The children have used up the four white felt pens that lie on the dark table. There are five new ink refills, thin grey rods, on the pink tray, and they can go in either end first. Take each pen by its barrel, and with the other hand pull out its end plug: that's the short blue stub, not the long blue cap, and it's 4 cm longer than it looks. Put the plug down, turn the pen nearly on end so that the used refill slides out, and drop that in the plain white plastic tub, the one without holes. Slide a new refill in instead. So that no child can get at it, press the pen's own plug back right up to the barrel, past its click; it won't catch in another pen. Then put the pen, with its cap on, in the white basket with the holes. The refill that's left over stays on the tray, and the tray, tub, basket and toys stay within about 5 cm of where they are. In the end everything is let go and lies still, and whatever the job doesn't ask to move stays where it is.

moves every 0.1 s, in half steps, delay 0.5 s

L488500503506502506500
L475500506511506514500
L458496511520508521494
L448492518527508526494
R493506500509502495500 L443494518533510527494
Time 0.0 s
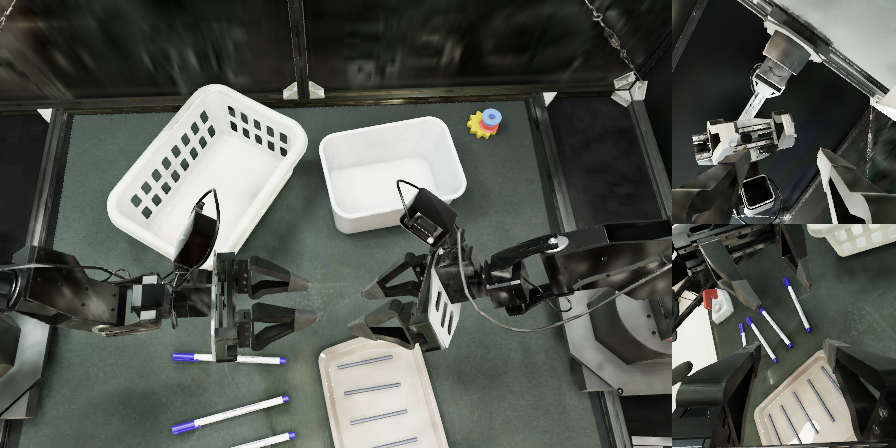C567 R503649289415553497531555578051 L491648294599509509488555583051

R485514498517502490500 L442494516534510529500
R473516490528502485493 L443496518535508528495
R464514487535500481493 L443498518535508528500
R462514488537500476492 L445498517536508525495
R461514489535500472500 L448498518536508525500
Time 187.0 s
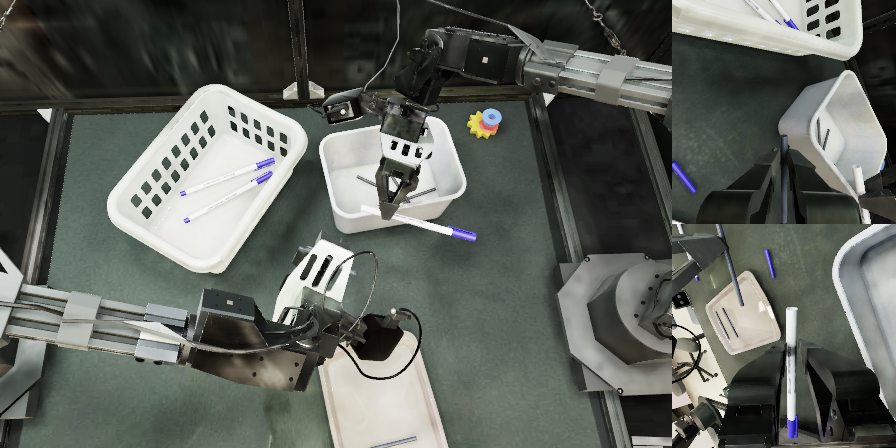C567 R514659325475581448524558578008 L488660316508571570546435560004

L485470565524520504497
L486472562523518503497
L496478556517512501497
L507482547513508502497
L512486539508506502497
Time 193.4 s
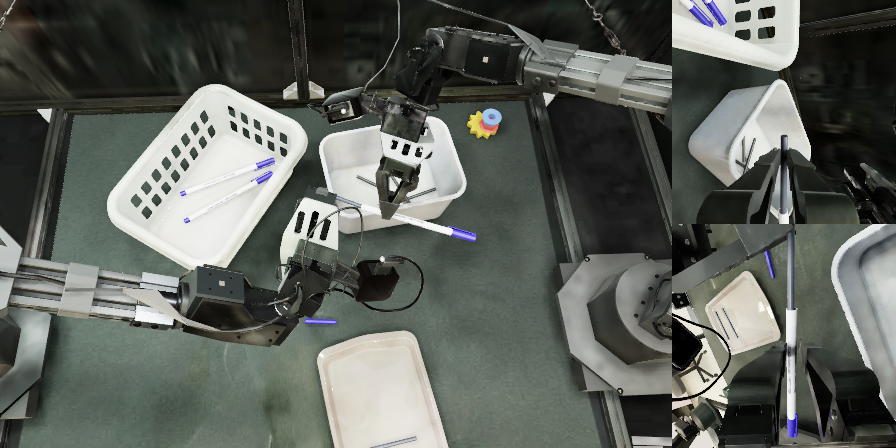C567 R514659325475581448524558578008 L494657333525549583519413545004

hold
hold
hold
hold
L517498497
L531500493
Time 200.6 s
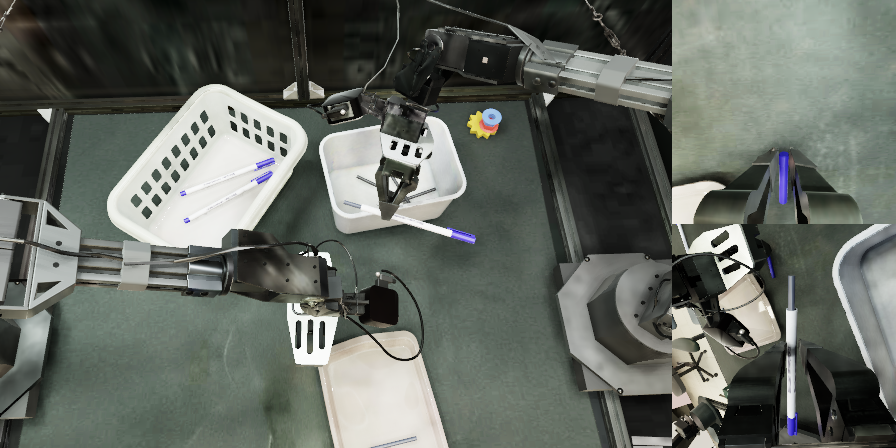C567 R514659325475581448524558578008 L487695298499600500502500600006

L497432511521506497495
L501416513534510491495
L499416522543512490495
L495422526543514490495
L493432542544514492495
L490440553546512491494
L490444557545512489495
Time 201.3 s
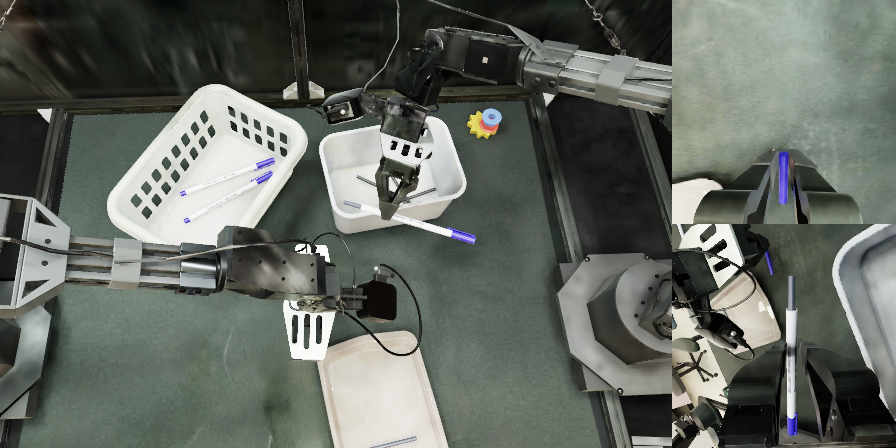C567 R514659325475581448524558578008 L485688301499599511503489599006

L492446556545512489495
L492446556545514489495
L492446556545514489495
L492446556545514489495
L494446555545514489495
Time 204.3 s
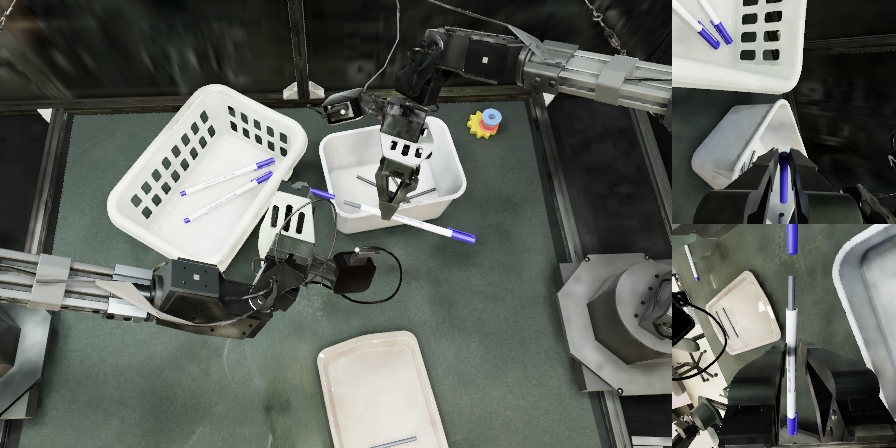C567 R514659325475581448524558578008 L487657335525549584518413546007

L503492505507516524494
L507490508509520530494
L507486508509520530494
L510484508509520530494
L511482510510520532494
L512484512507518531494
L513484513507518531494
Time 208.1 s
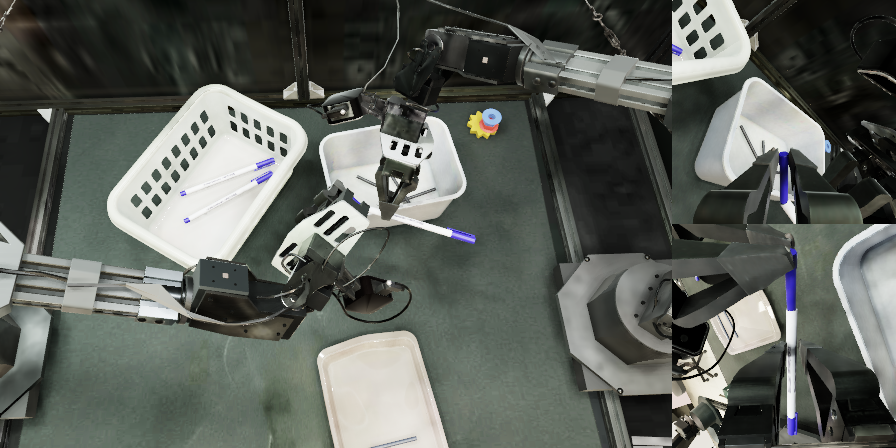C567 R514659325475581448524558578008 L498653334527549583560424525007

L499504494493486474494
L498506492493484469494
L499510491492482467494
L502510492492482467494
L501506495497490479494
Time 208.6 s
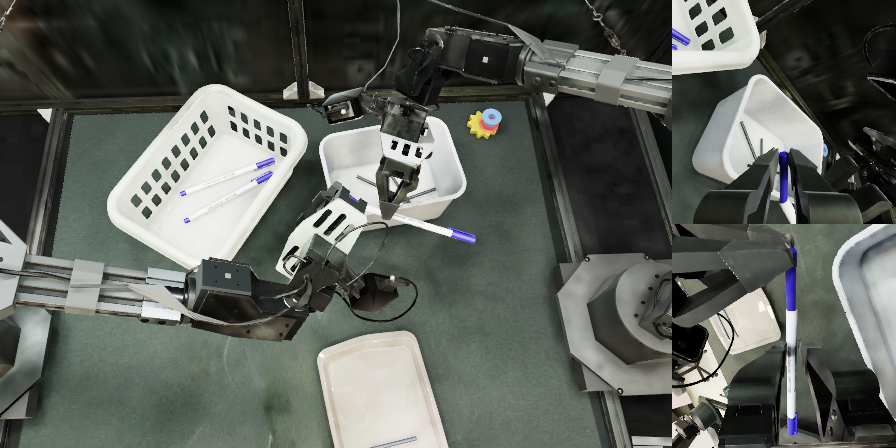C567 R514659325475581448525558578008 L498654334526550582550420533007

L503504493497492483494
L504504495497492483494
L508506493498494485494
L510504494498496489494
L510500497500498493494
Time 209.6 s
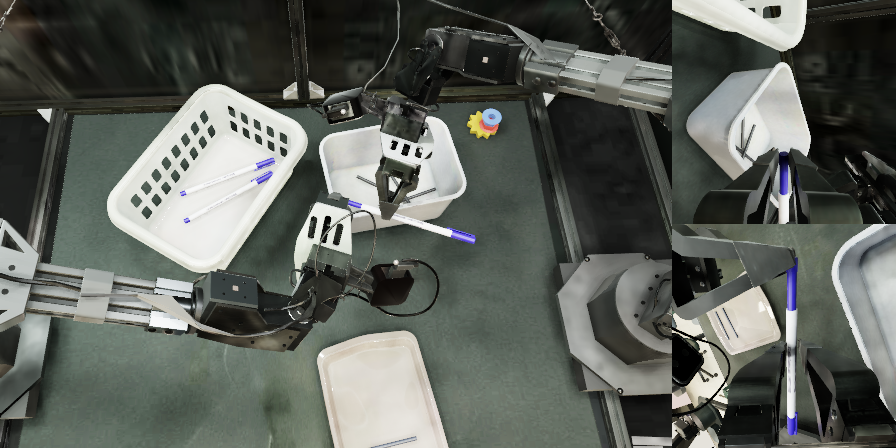C567 R514659325475581448524558578008 L499658332527550582517413547007

L527502491
L532502490
L529500490
L527500491
L527502491
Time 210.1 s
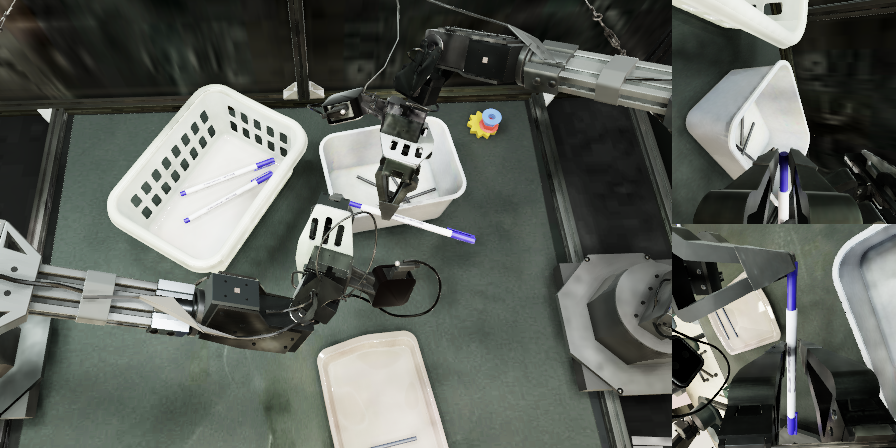C567 R514659325475582448524558578008 L500658331528549583516413546007

L534500487
R495498499 L537498484
R492496498 L528496485
R488494496 L522494487500506500494
R485494495 L518494484500508500494
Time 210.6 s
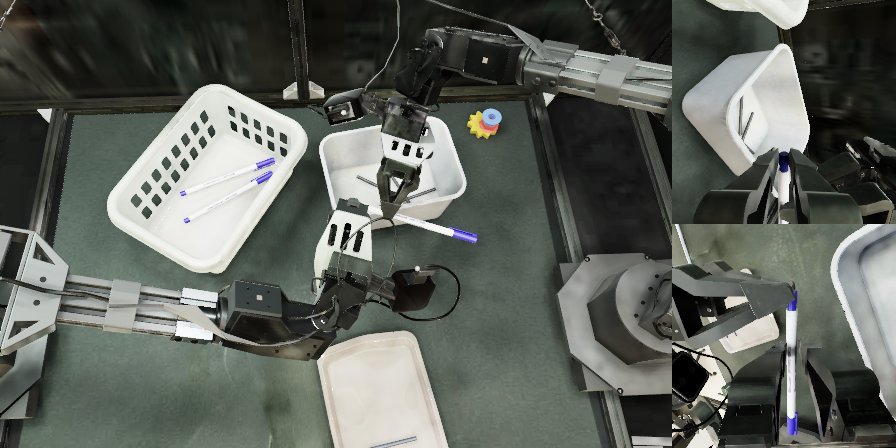C567 R515660325476582448524557579008 L505659330526549583515413546007

R485494495 L518492484501508497494
R485494495 L509492488501510497494
R485494495 L499492491501510497494
R485492495 L490490492499508498494
R484492493 L482490494499506498494
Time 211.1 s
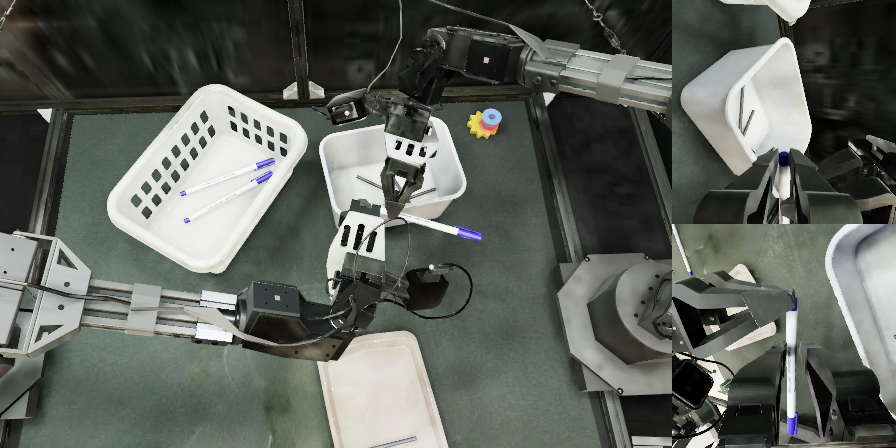C567 R516660326478582448525557579008 L507659330523550584515413547007

R488494496 L486494497499504498514
R492496495 L491494496499504498514
R497498499 L495496499500502500511
R503500505 L495490499
R502502508 L495488499
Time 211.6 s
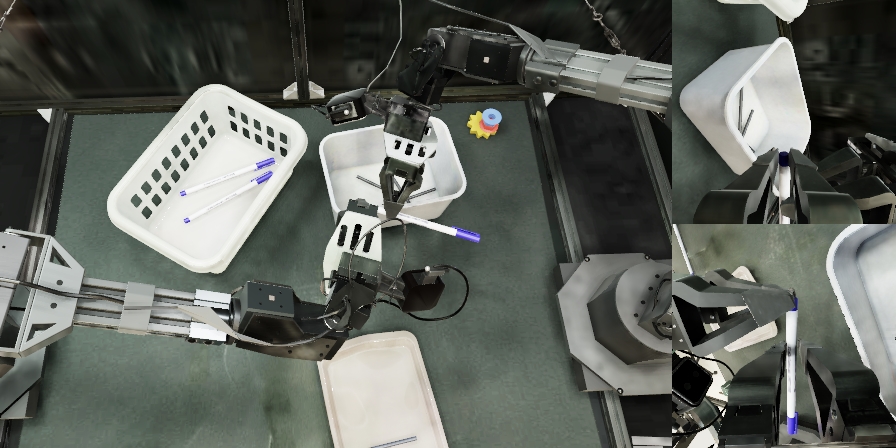C567 R515660325476582448525557578008 L506659330526549583516413546007

R504502507 L495488499
R504502507 L496490498
R503500505 L486492504
R502502503 L478496506
L476496507
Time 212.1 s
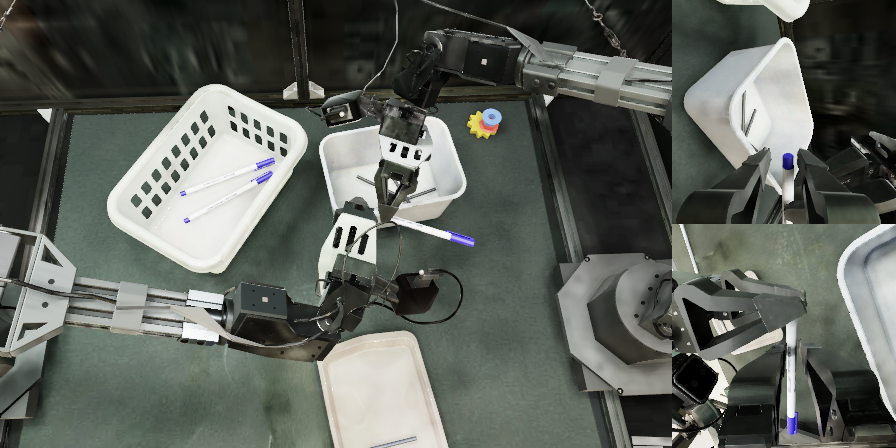C567 R514659324475581447524558578008 L506660330527549583517413546020

L485498507
L486500508
L485500509
L483500510
L482502513
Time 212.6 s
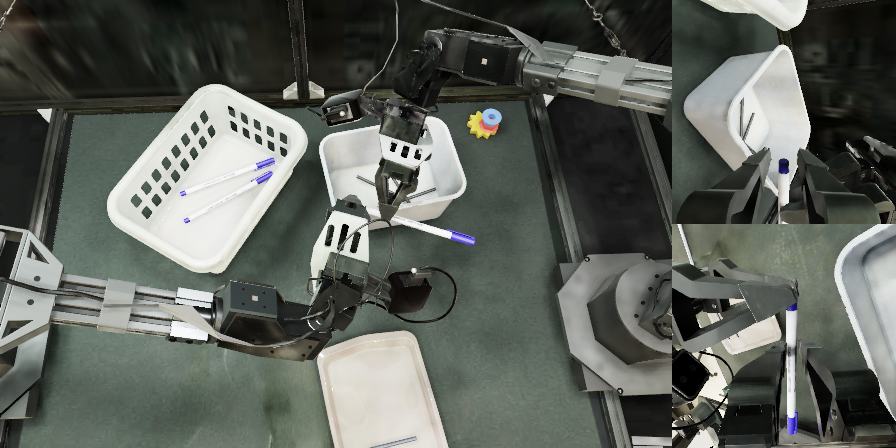C567 R514660324475581448524558578008 L502658330527549583517413546020

L480502514
L487502513
L491500512
L494502513
L497502511
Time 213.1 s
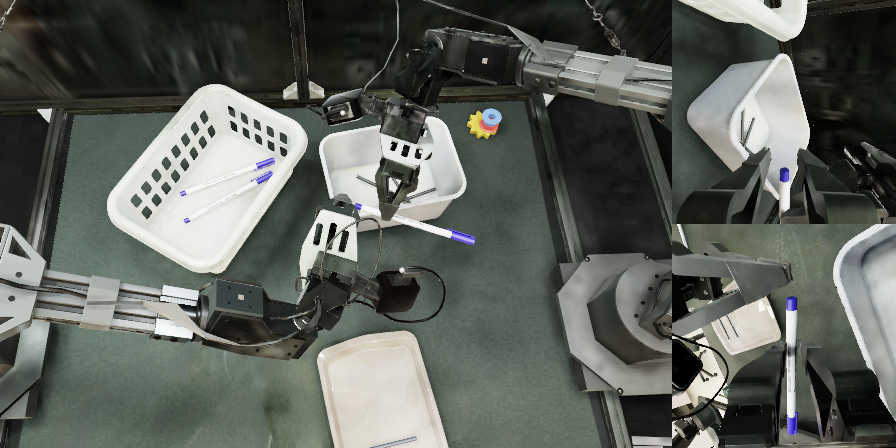C567 R514660325475581448524558578008 L499658330528549583517413546020

L497504511
L497504511
L496504509
L499504505
hold
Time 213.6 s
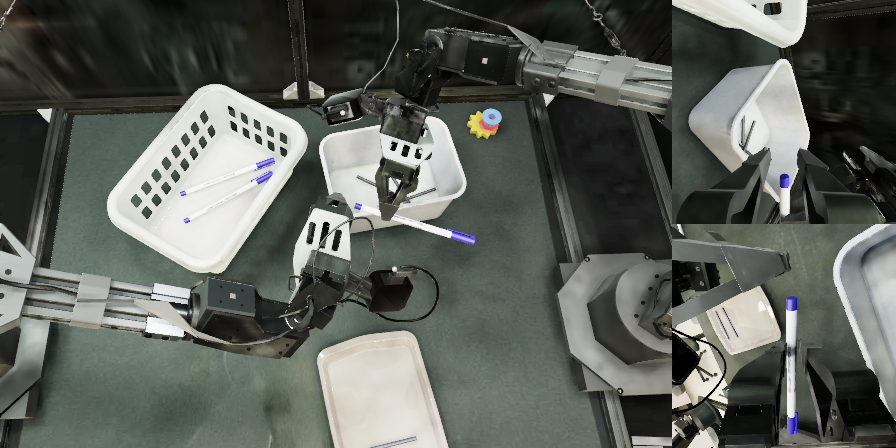C567 R514660325475581448524558578008 L498657330528549583517413546020

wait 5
L475498494498506501500
L452492487498512501500
R486494504504498502493 L434480479499518498500
R471488510507494508493 L427474472501520497500
R462486514510492508493 L427476467501522497500
R448482515513488513493 L427480464500524500505
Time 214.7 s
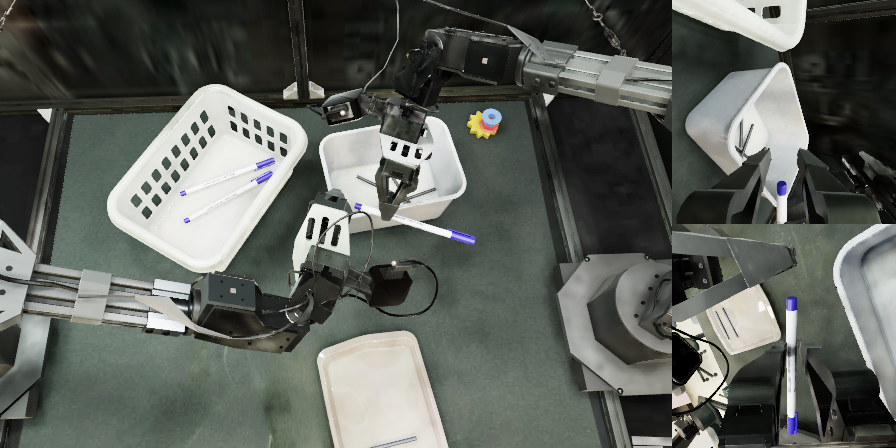C567 R514660325475581448524558578008 L497659332528549582518413546020

R437480515516484516493 L427482464500524500505
R430478516518484517493 L424484467500524500500
R430476516519484519493 L424488467500524500500
R431476518519484519493 L424490467501524502500
R431476518519484519493 L425492468501524502500
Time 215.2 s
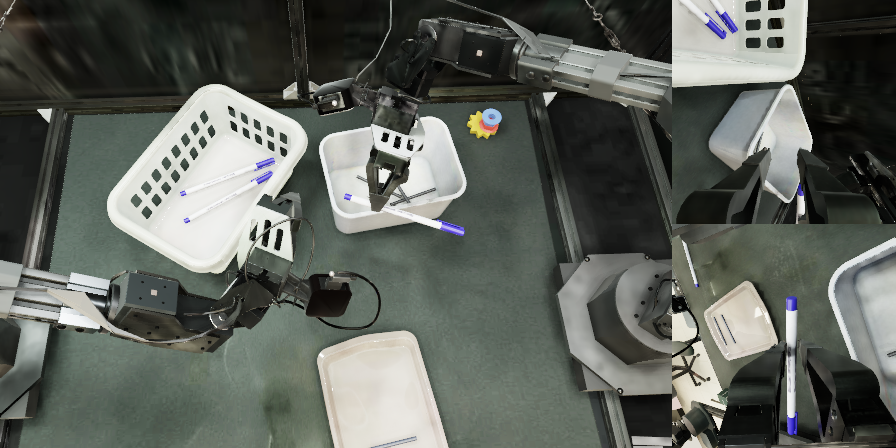C567 R508657328472583451519555582008 L481655328539549578523413544022

R431476518519484519493 L425492468501524502500
R431476518519486519493 L425494468502524503500
R434476514519486519493 L423496469502522503500
R428474516520484521493 L431498471501520506500
R421472517522480524493 L437502473501520506500
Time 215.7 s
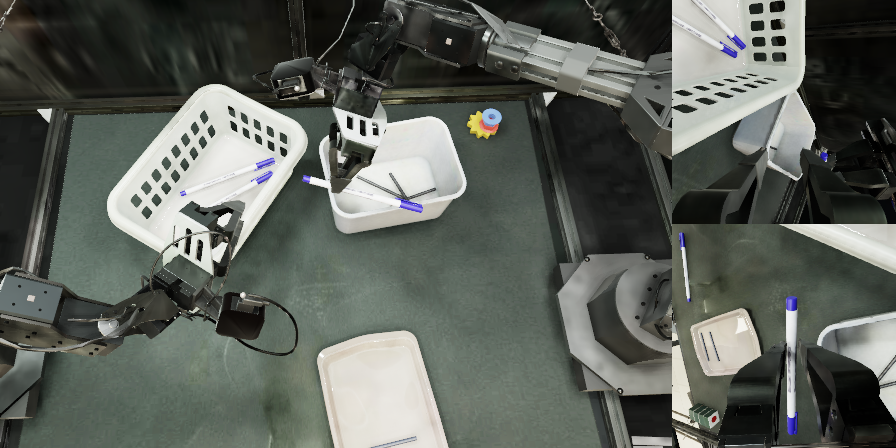C567 R494651333465584458501545589008 L464650322552549570528413540024

R438478514519484519493 L455506480501514506500
R438478514520486521493 L478512487500508504500
R430474516522484524493 L495514491500504507500
R442478512516486518493 L500516493500504507500
R439476511517486520493 L501516495501502506500
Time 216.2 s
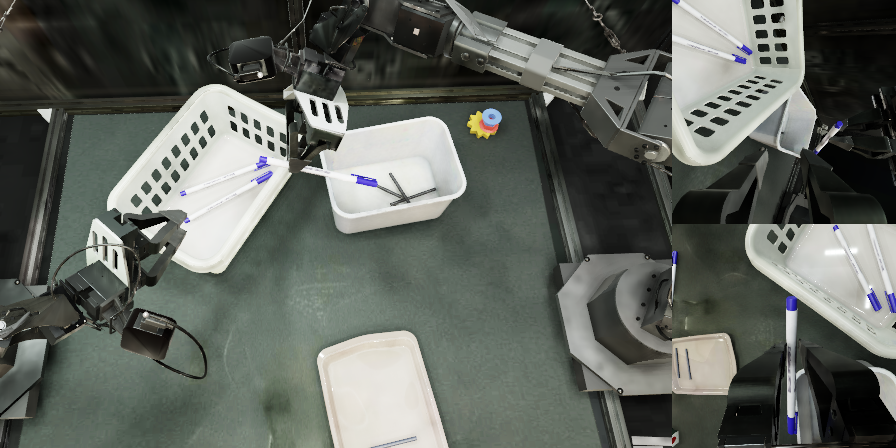C567 R479647338457584465484531594008 L448646317562548562533412535024

R432476515522482524493 L501516495501502506500
R450478509516488518493 L501514495501502506500
R447486509517488520493 L502512496501502506500
R436490513521484523493 L501508497
R434516514519488512493 L499506498
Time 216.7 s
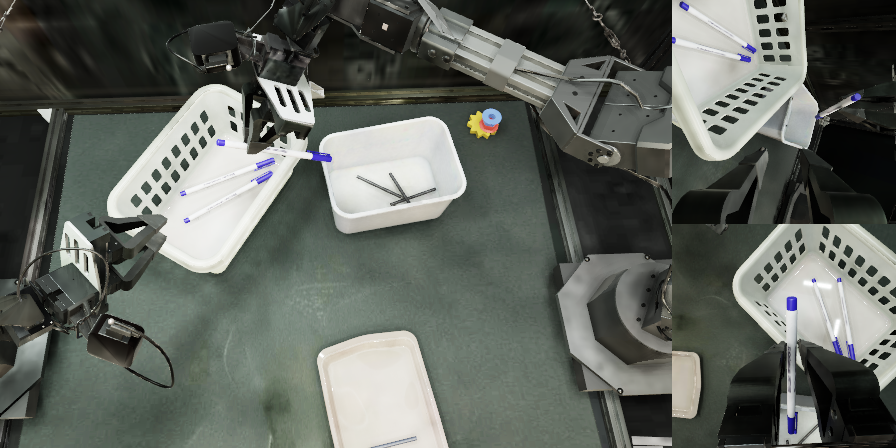C567 R467643342449581471470515594008 L445645316564548560533412534024

R442540509513494499493
R462538502509496495493
R474546495508498493493
R481554492506500491493
R486548492506502491493
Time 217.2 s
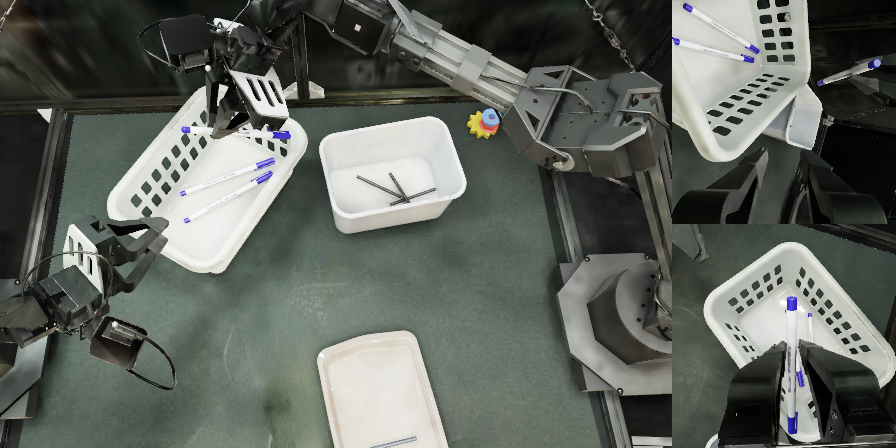C567 R455643348441577476459497591008 L445647315563549560536413534024

R487550489506502491493
R488556488508502490493
R488550488508502493493
R491550489506500491493
R491548489505500492493
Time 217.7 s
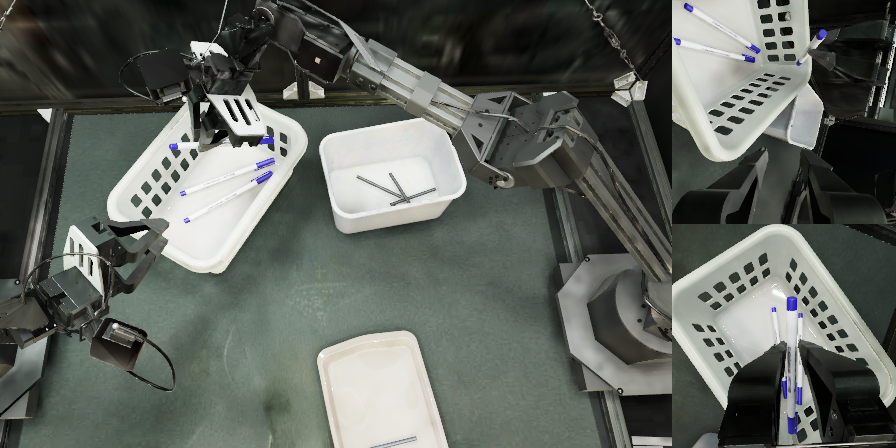C567 R450657349448583479456495590008 L445647315563549560536413534024

R492544491505502492493
R489526490504502495493
R489516490505502497493
R490512492
R490500492
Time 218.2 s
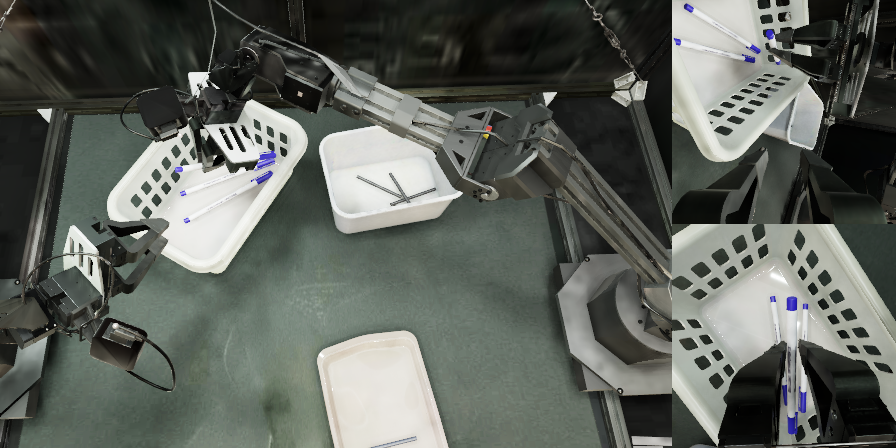C567 R449671348455588483456495589008 L445647315563549560536413534024

R490498492503500501493
R491498494
R492500491503502501493
R490500492504502500493
R491506489
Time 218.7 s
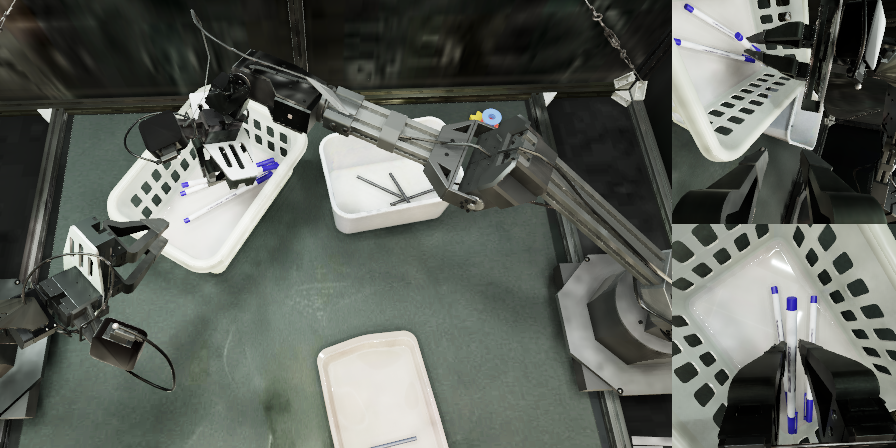C567 R449678348459590485456495590008 L445647315563549560536413534024

R493500488
R492488491
R493488492
R495486491
R493488492
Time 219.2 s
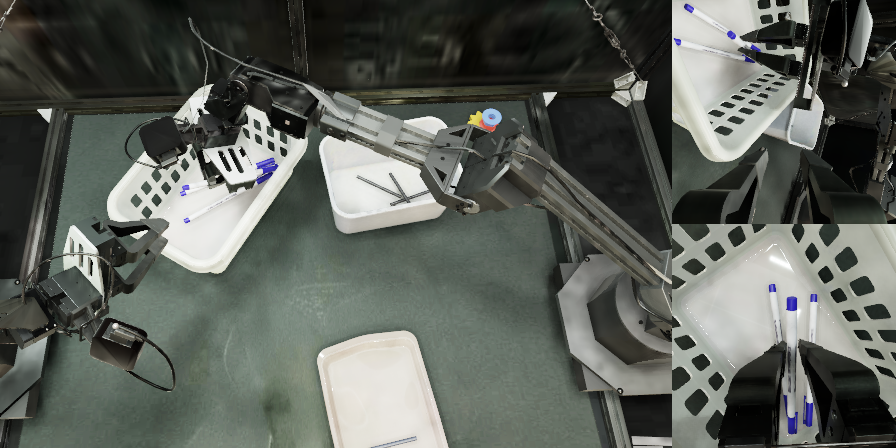C567 R448682348460591486456494590008 L445647315563549560536413534024

R495486491
R495486491501500502514
R495488491500500500511
R497486495501500502508
R497490502
R499494505
R501492506
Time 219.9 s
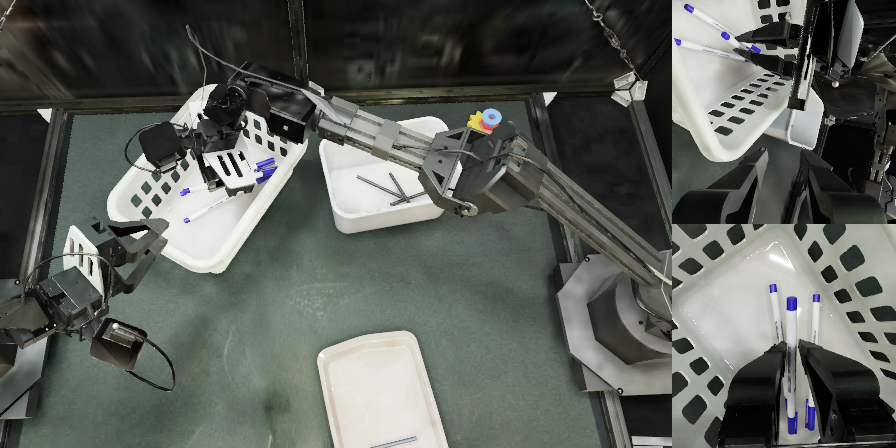C567 R448682347460591487456494590010 L445647315563549560536413534024

R500490504
R499490505
R499490505
R500490504
R500492504
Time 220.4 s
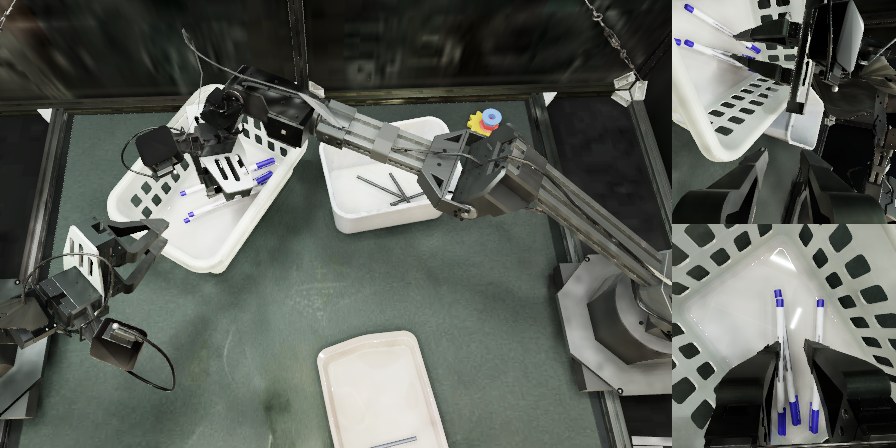C567 R447682346460591487456494590018 L445647315563549560536413534024

R499494503
hold
hold
R507476503
R512454504
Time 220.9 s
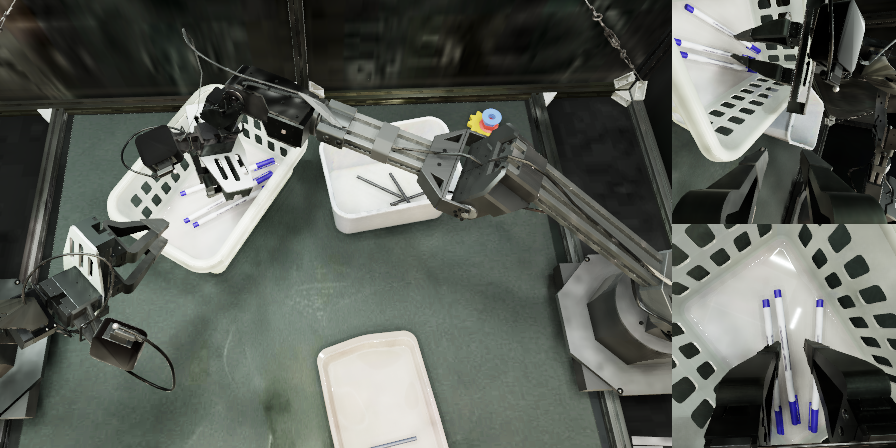C567 R447681346460591487456493590018 L445647315563549560536413534024

R519436508
R522430510
R524426509
R526422505
R532430490504486500500
R537440476512470497500
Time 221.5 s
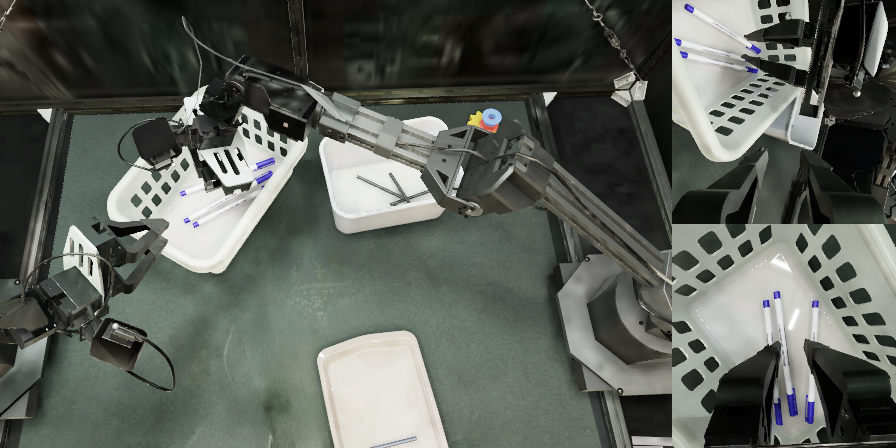C567 R449674346460591487455493589018 L445647315563549560536413534024

R544468457515462493500
R547486442516460492500
R541504424515458493500
R537516417516456495500
R538524419515456493506
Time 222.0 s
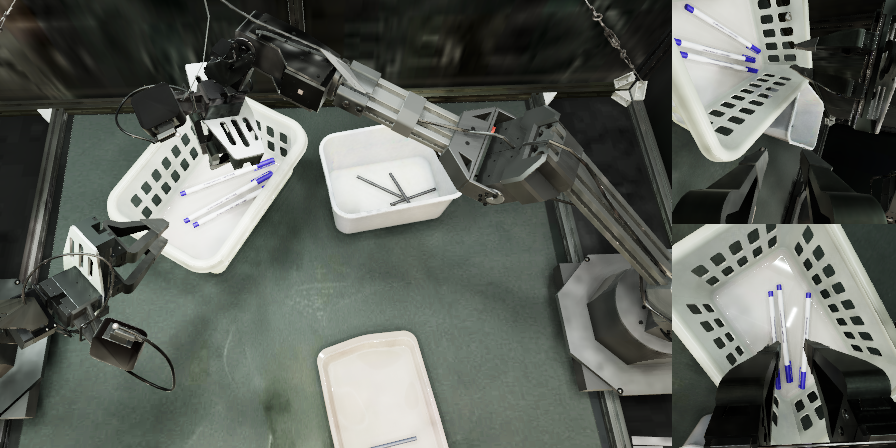C567 R456656346461591488447488584018 L445647315563549560536413534024

R541530424515456493506
R541530424514456492506
R541532424514456492500
R541532424512456493500
R541534424511456491500
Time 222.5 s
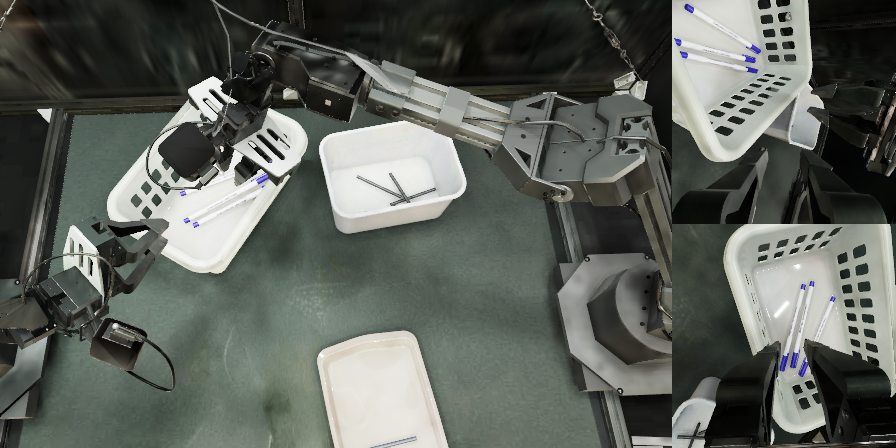C567 R464654333466593488424480563020 L445647315563549560536413534024

R542534426511456491500
R542536423511456491500
R540536422511456491500
R537538422510456489500
R529540420510454489500
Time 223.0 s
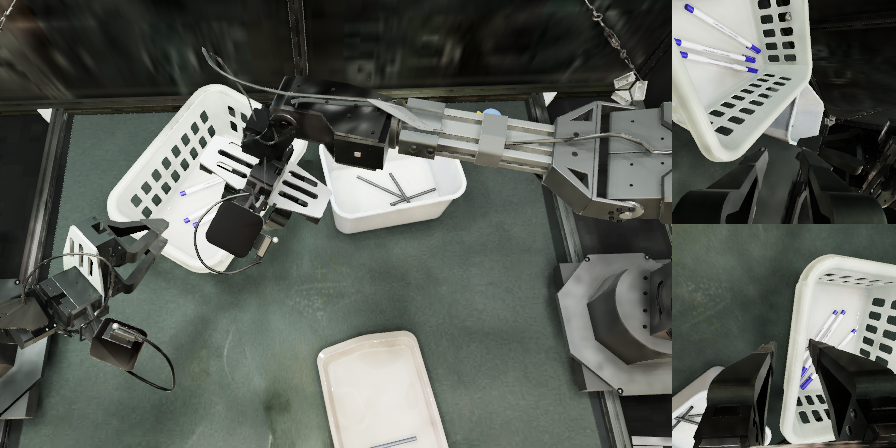C567 R472657319472595489408477531025 L445647315563549560536413534024

R524542420510454489500
R519542419510454489500
R516542418510454489500
R511546418507454489500
R507550419508454486500
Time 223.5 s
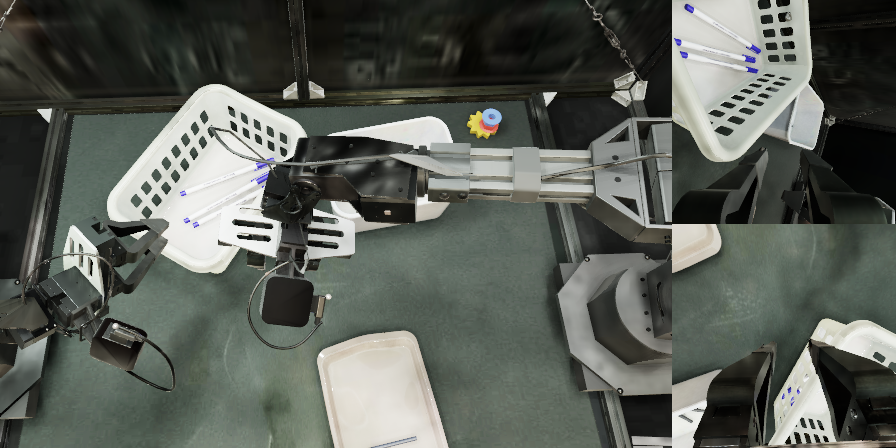C567 R479659303478597489403478496025 L445647315563549560536413534024

R502556422508456486500
R498560419508454486500
R498560419508454486500
R498560419508454486500
R498560419507454484500
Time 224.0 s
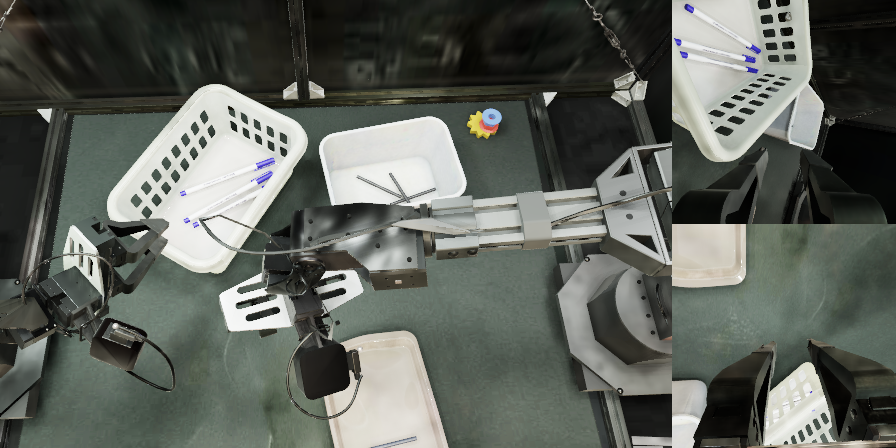C567 R480661286483598489410480462025 L445647315563549560536413534024

R499560421507454484500
R499560421505454485500
R499560421505454485500
R501560420505452485500
R501562420505454485500
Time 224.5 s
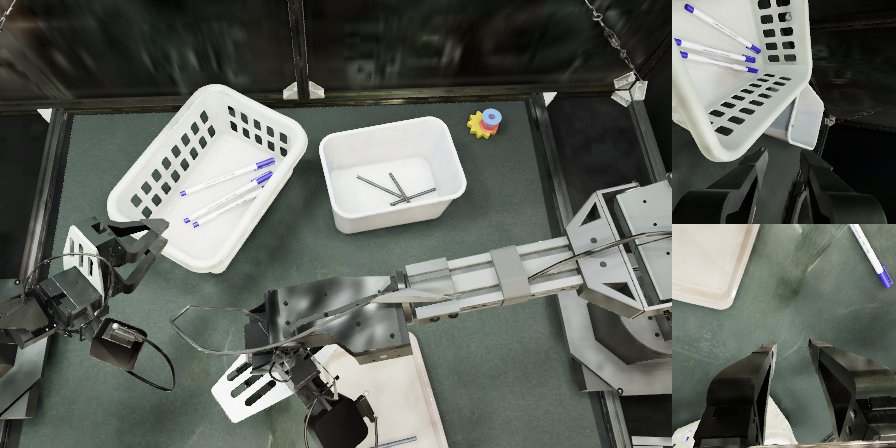C567 R479665269490599490428486432025 L445647315563549560536413534024

R500566423503454486500
R500574426503454486500
R497584437503454486500
R499590447503456486500
R504578467502470487500
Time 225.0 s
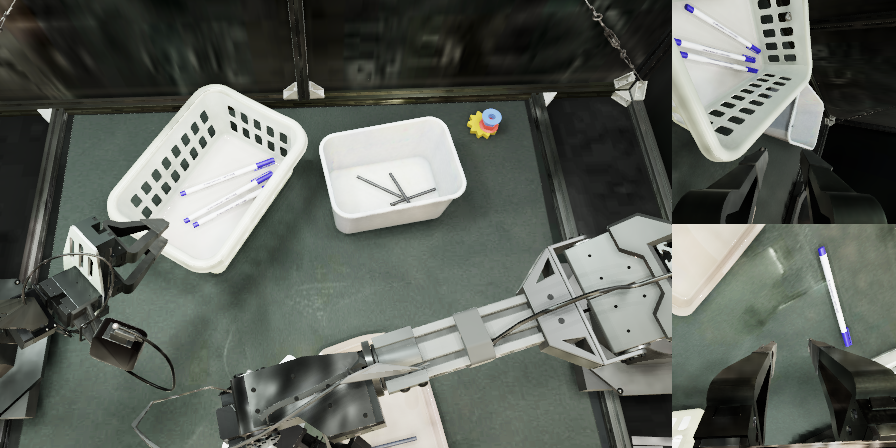C567 R476670251498600490459491409025 L445647315563549560536413534024

R505574481503486489500
R503572489502496492500
R504574491504498491500
R506568491502496492500
R510566494504496491500
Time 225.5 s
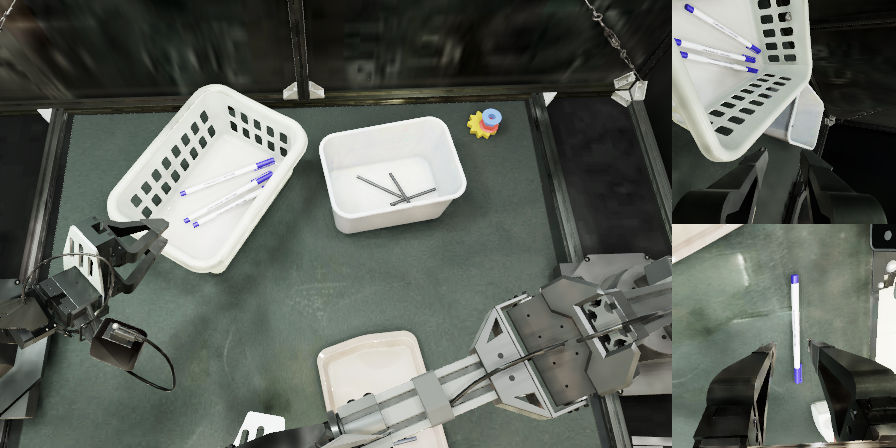C567 R474679240504600491486492401025 L445647315563549560536413534024

R511562496504498491500
R512560497504498491500
R512556497503498493500
R514556496503498493500
R516558500504498491500
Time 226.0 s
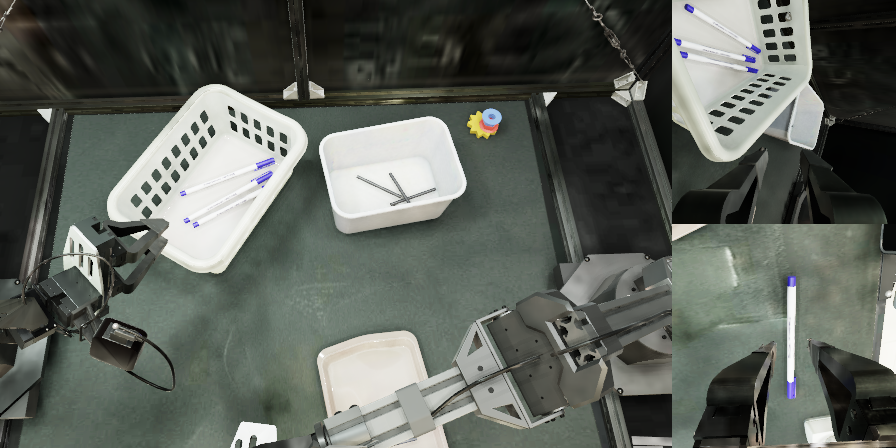C567 R472685239504599491487491401025 L445647315563549560536413534024

R518552499504498491500
R520550498505498490500
R521548499504496488500
R521548499504496488500
R518544499504498491500
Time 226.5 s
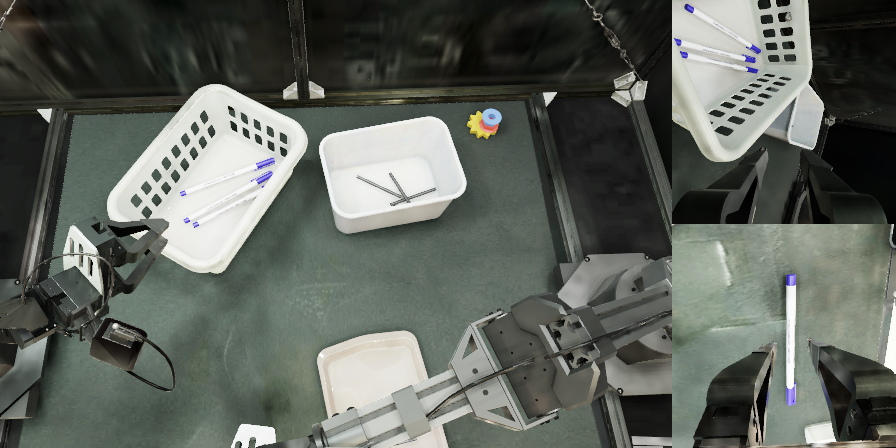C567 R471688239503599490487491401025 L445647315563549560536413534024

R515540498502498492500
R513532499503498493500
R512524500503498493500
R507512500
R504504502
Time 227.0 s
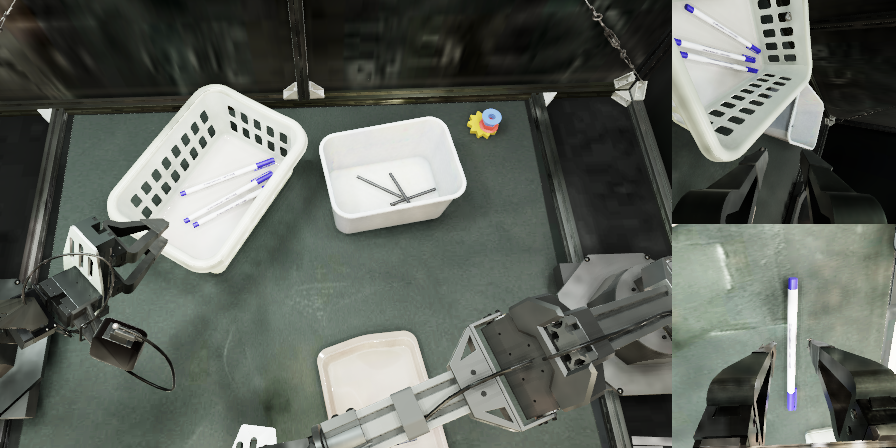C567 R472691239505599491488492401025 L445647315563549560536413534024

hold
hold
R497502499
R498506497
R496506498
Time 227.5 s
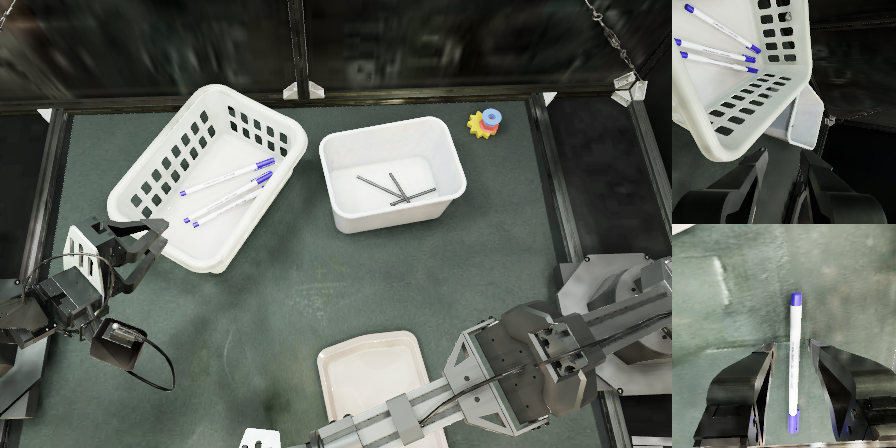C567 R474695238508599492488493401025 L445647315563549560536413534024

R496500498
R498498497
R498498497
R499500498499500503475
R498498497498500501475
R499498498500500500487
R500500500500500500504
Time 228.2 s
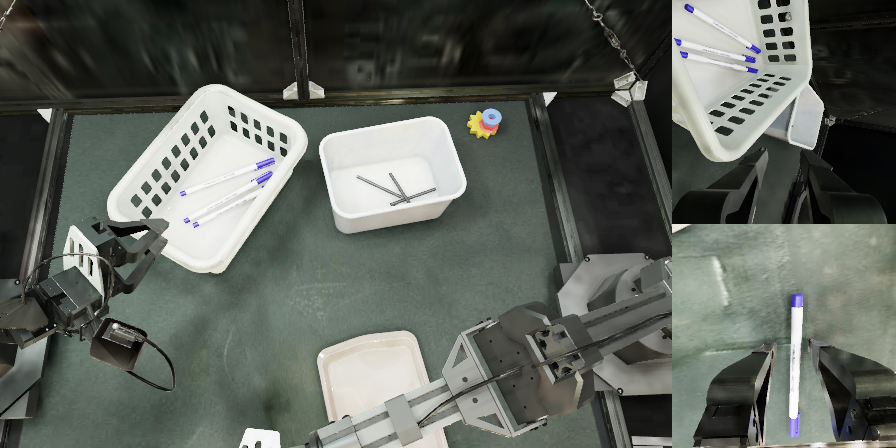C567 R474696238509599493488494401025 L445647315563549560536413534024

hold
hold
hold
hold
R500500500500500500490
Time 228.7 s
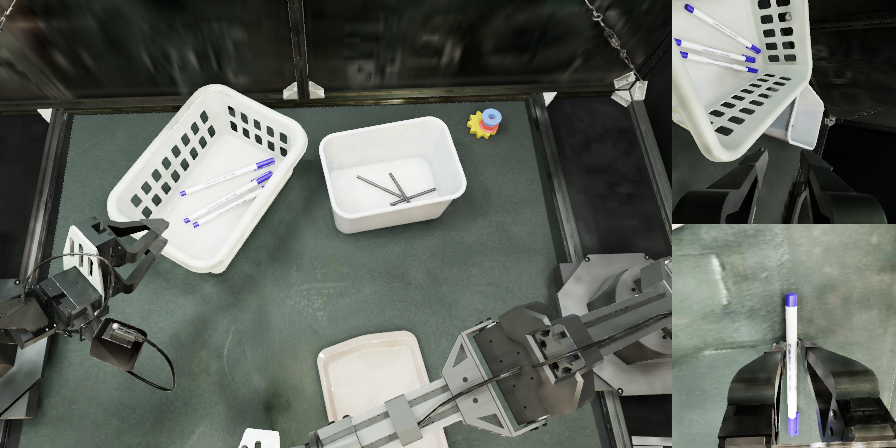C567 R474696238508599493488494401008 L445647315563549560536413534024

R500498500500500500490
R508472505500500500493
R515446510500500500493
R530426519500500500493
R536410525
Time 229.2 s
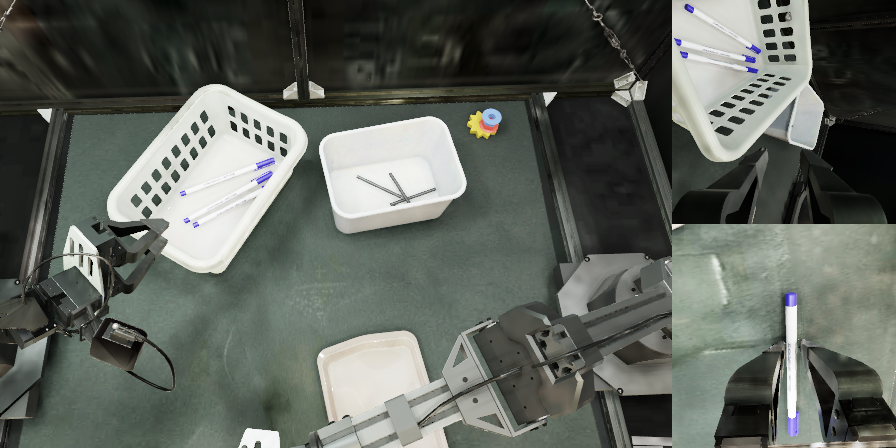C567 R474696238508599493488494401008 L445647315563549560536413534024

R540406527
R525428522
R530440526499518503493
R540444532501534502493
R528452527504562500493
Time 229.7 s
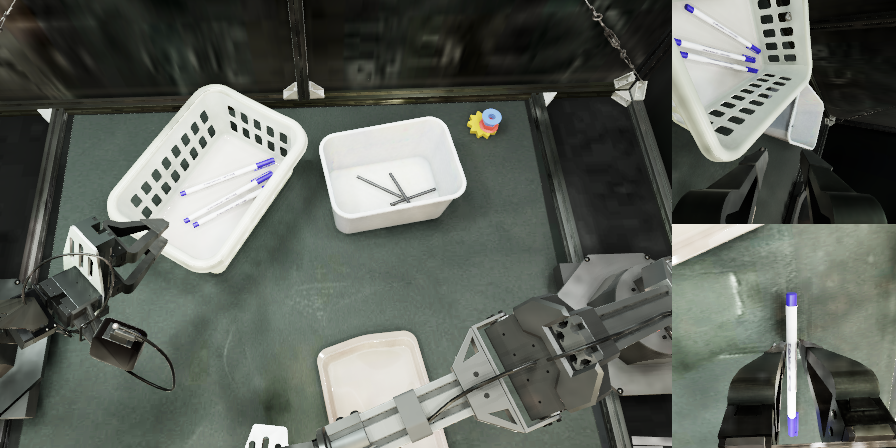C567 R479690241511599494489495401008 L445647315563549560536413534024

R511464519506582499493
R500480512507602496493
R499482510509614495493
R495480510509622495493
R494482509509622495493
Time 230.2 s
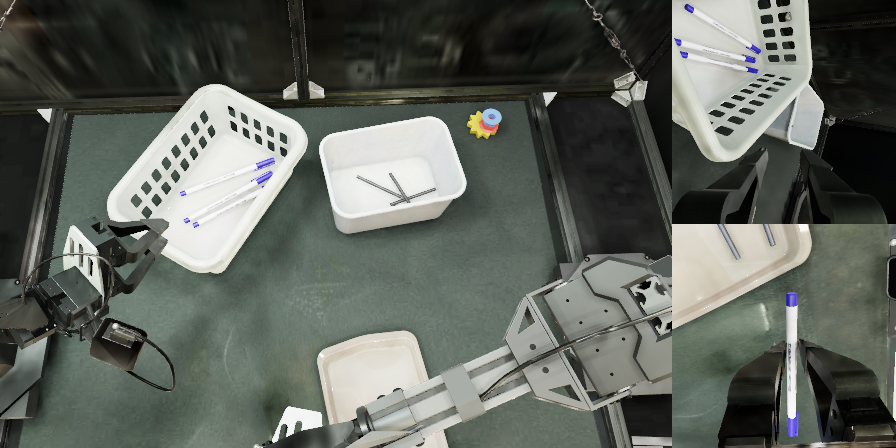C567 R487680244510599493470497405008 L445647315563549560536413534024

R491482508509622495493
R488486507509622495493
R489488509509622495493
R491492508509622492493
R489494509508610493493
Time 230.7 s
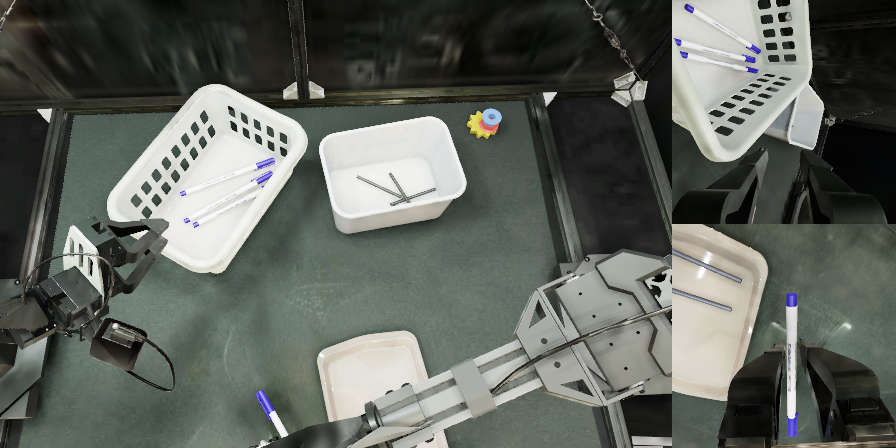C567 R489679245510599493407507464008 L445647315563549560536413534024

R491496508509600495493
R499490533497576499493
R509482558489556504493
R512468582485542509493
R514454589484536512493
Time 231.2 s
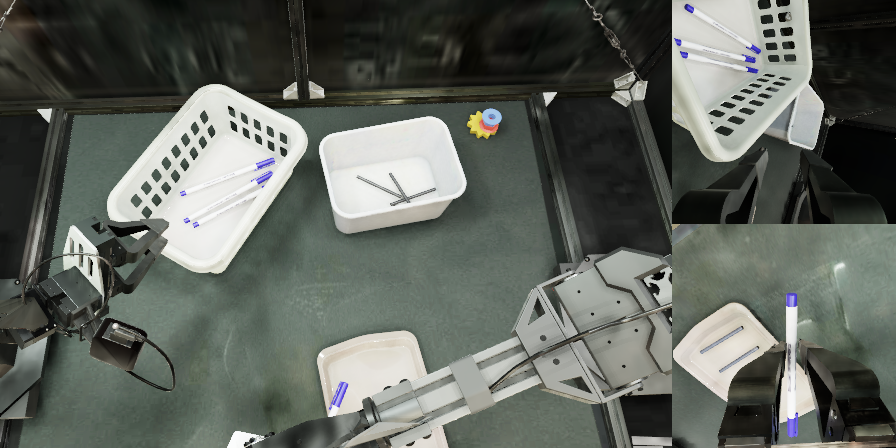C567 R488677245509599493418512556008 L445647315563549560536413534024

R518456585486532511493
R515466559489522509493
R513470557490522506493
R519468566487524506493
R521466578485528507493
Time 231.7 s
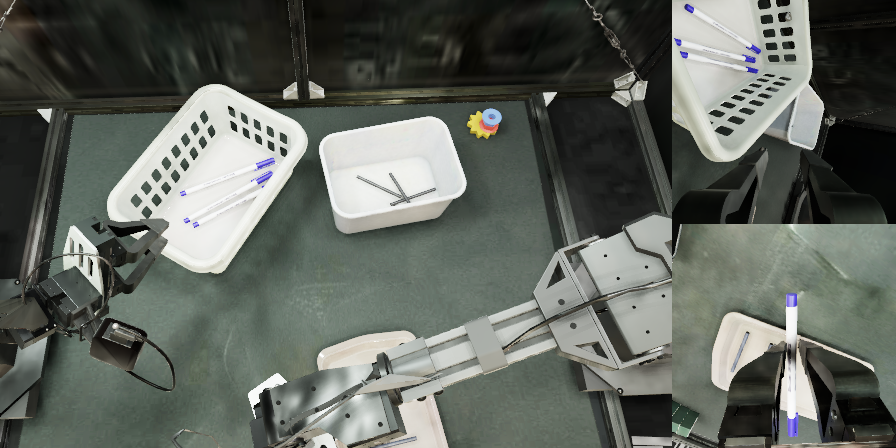C567 R492677256505599485448516584008 L445647315563549560536413534024

R513470564490522506493
R515474563490522506493
R521474562489522504493
R522470575485526507493
R516476565489522504493
